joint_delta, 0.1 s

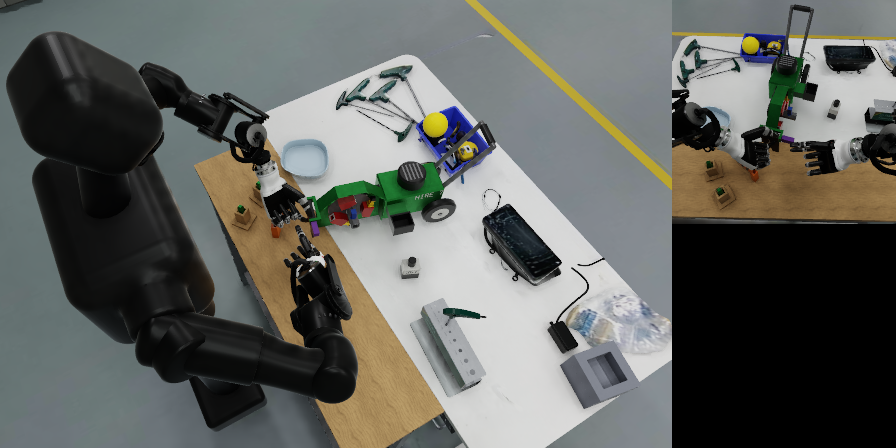R joints 60 -27 -2 95 33 -25 -15, 321 16 159, 33 94 -1, 19 -8 -98, 35, tips -41 124 186, -43 178 203, -47 126 145, -65 132 133, -87 137 128. L joints -47 30 -14 -77 -39 24 37, 369 60 122, 55 -82 -16, -20 5 -98, 15, tips 36 112 196, 39 163 208, 41 119 149, 61 124 139, 84 127 136. Camera 92 -569 1270, 24 44 -86, 87 -49 0

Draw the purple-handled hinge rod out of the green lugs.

R476533509441528524485496 L500500500500500500500485
